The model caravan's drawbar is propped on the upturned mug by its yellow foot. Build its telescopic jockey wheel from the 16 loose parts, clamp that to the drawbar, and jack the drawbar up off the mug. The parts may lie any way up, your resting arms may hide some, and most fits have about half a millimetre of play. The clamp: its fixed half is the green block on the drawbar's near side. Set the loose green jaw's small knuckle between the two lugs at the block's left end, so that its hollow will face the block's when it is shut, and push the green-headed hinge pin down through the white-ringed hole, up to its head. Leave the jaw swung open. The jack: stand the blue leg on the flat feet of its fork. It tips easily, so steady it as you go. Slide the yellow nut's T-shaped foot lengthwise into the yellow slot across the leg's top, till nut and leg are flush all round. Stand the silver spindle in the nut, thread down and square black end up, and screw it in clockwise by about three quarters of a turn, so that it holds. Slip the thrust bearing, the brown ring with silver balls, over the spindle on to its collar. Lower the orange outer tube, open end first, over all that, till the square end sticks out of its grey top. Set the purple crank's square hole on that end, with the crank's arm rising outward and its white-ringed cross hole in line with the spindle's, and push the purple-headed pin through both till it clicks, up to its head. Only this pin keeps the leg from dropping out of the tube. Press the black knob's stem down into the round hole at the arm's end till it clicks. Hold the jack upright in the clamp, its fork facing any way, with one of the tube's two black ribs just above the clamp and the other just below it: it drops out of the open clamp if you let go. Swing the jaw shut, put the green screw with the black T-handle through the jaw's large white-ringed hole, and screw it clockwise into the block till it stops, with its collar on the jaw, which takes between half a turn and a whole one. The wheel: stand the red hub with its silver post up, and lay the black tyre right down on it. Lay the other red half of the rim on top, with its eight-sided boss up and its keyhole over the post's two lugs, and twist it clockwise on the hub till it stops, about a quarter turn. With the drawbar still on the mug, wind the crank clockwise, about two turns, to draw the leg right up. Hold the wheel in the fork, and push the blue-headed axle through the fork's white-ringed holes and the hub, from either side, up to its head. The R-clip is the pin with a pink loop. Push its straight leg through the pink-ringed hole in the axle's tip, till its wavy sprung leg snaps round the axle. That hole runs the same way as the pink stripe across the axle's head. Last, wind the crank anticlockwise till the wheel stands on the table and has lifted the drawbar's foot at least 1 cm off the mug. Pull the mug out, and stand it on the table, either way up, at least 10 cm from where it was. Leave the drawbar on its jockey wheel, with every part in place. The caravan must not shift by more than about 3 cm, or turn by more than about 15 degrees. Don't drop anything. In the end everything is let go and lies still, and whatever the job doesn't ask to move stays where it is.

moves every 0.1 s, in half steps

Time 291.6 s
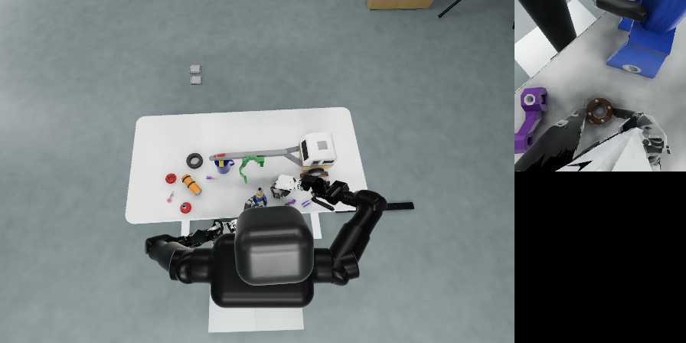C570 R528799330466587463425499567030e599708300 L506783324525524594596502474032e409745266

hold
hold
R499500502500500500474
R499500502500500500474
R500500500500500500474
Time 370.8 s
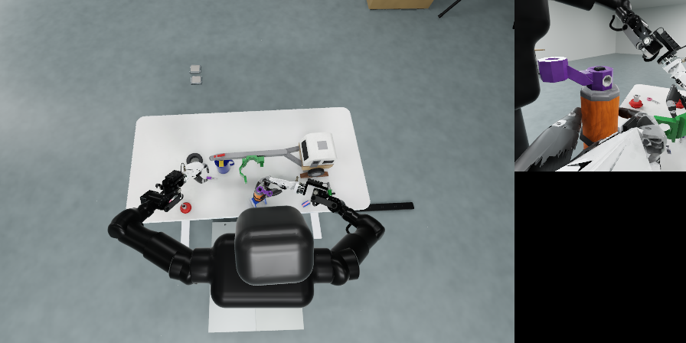C570 R506759321413500451451500587039e605731281 L443790354552585494511500599032e394707281

L499518502
L499518502501498503500
L499518502
L500514500
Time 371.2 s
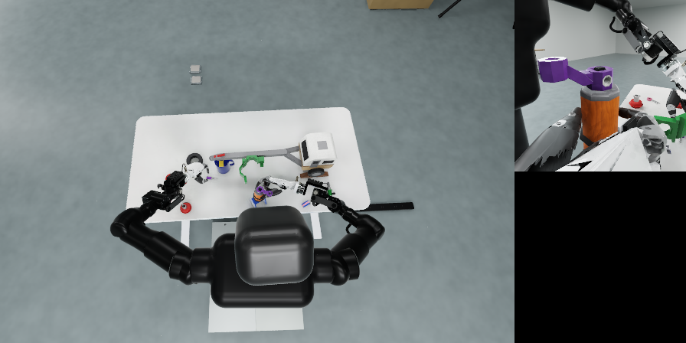C570 R506759321413500451451500587039e605731281 L442793355550586495510500600032e395708282

L501506498
hold
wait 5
L498510499
L498518499502500501500
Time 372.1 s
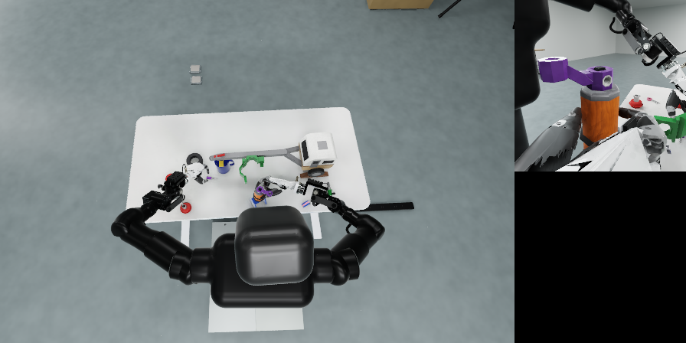C570 R506759321413500451451500587039e605731281 L442794355550586495510500600032e395709282

L501520498
L503518499
L500516500
L501516498
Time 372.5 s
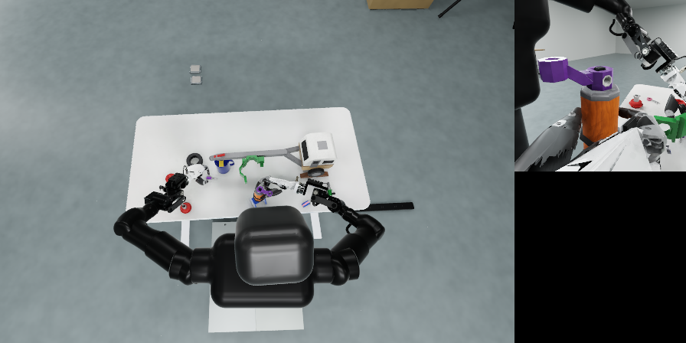C570 R506759321413500451451500587039e605731281 L442798355550587496510499600032e396711282

L501512498
L503508499500500500485
L502504501500500500485
L502504501500500500489
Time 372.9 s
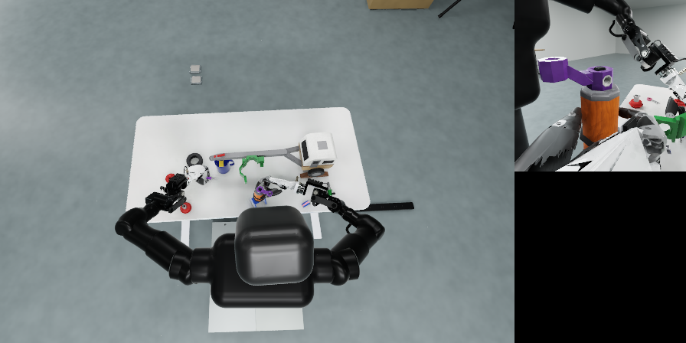C570 R506759321413500451451500587039e605731281 L442799355550587496510499600015e396712283

L500502500500500500495
L500502500500500500491
L500500500500500500491
L500500500500500500491
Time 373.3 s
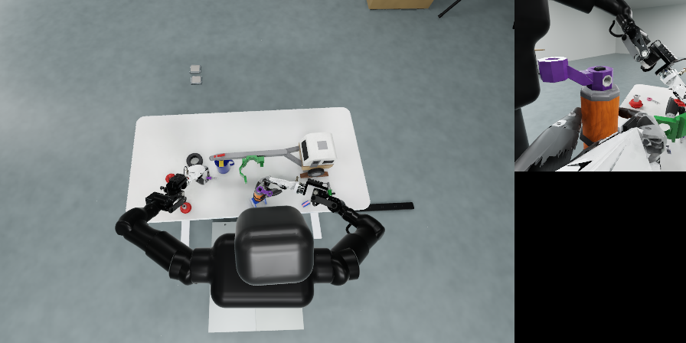C570 R506759321413500451451500587039e605731281 L442800355550587496510499600013e396712283

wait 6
L500482500
L500462500
L503452499497498498491
L508452495495496497491
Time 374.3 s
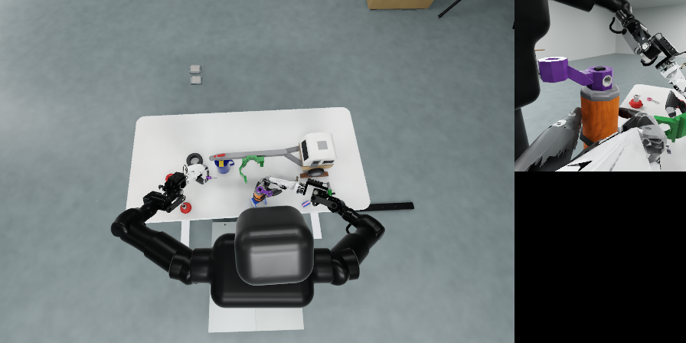C570 R506759321413500451451500587039e605731281 L443794354551586494509502600013e395708281

L521462485488490490491
L532472475479486482491
L538478470474484481491
L540476471476484482491
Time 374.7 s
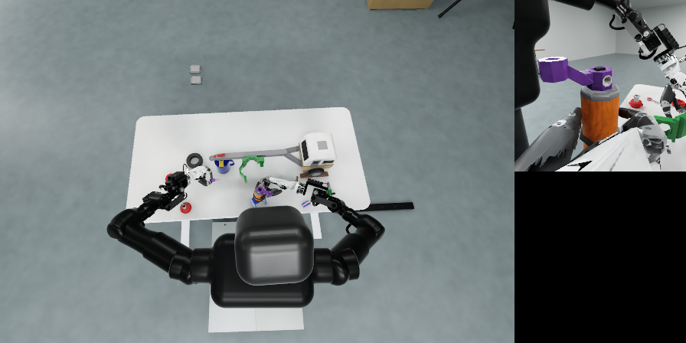C570 R506759321413500451451500587039e605731281 L450789348561578487500517599013e394706280

L541476469476484482491
L539476468476484482491
L539476468476484482491
L538474467473484483491
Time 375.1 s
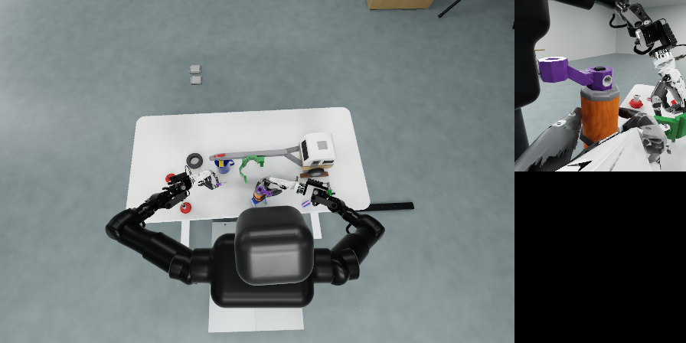C570 R506759321413500451451500587039e605731281 L458785341573566481491536593013e393705280

L538474467473484483491
L538472470475484484491
L538472467475484484491
L538470467475484484491
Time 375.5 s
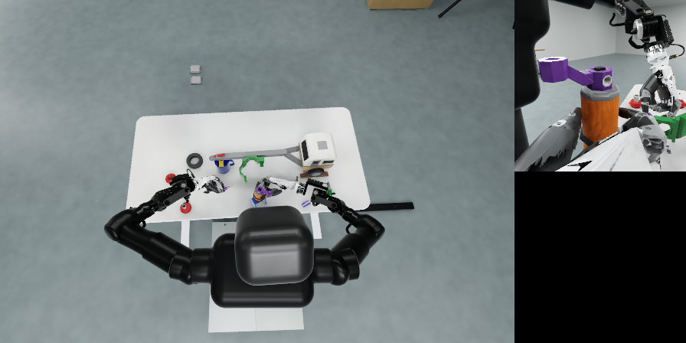C570 R506759321413500451451500587039e605731281 L466780334583552479486556582013e393704280

L537470469474482486492
L537468469472484484492
L535466468474484486492
L534466469474484486492e503472507
